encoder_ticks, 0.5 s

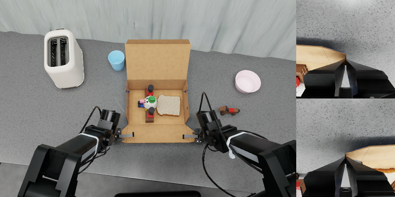R joints 18 97 36 -13 4 21, 274 -173 60, 25 2 -97, 5 100 4, 3. L joints -17 97 37 -13 -1 -18, 279 175 63, 25 -6 -97, -3 100 -7, 2. Camera 60 52 956, 40 -2 -92, -2 -100 1
2257,3150,2462,1902,2096,2288,3,1859,3151,2471,1897,2035,1841,2

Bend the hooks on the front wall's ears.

2328,3185,2504,1844,2199,2274,0,1784,3178,2505,1845,1914,1864,0
